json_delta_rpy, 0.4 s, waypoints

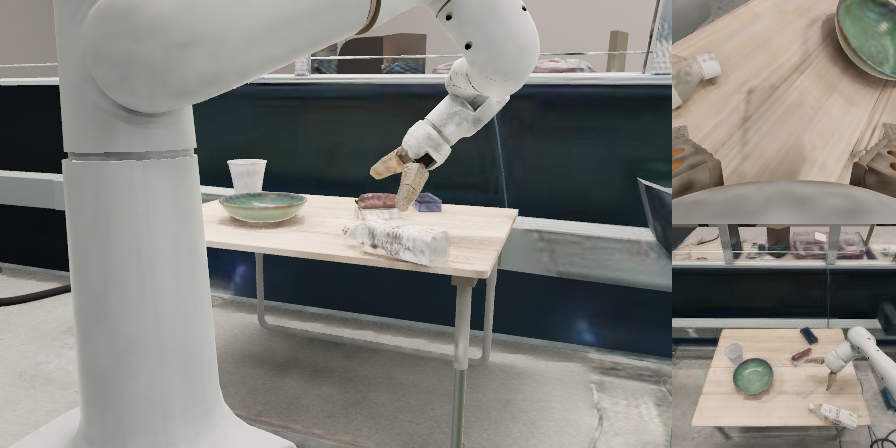R 539 -178 89, -20 66 -72, 78 55 30, 158. Camera -550 -470 268, 92 34 -21, 34 -94 0

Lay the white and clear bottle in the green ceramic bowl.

{"arm": {"position": {"x": -36.0, "y": -18.3, "z": 30.5}, "rotation": {"roll": -10.1, "pitch": 1.0, "yaw": -13.2}}}
